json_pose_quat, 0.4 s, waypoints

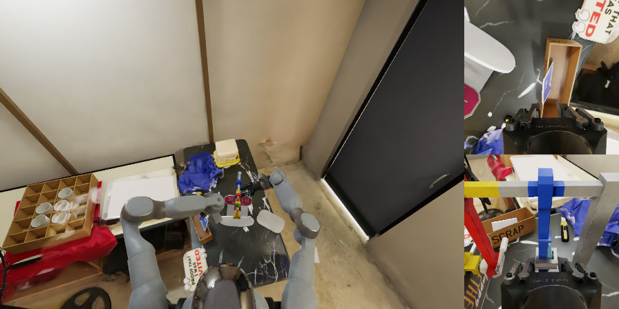R 665 -72 210, 6 77 -64, 100 -8 -1, 37. L 517 133 211, 26 22 -94, -54 84 5, 29. Camera -47 -12 1398, 66 -1 -75, -1 -100 1
{"right": {"position": [0.665, -0.072, 0.210], "rotation": [0.290, -0.668, -0.612, -0.310], "gripper": 0.037}, "left": {"position": [0.517, 0.133, 0.211], "rotation": [0.155, -0.273, 0.947, 0.069], "gripper": 0.029}}

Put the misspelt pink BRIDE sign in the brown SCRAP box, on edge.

{"right": {"position": [0.645, -0.070, 0.210], "rotation": [0.290, -0.667, -0.613, -0.309], "gripper": 0.000}, "left": {"position": [0.547, 0.112, 0.215], "rotation": [0.071, -0.378, 0.923, 0.004], "gripper": 0.030}}
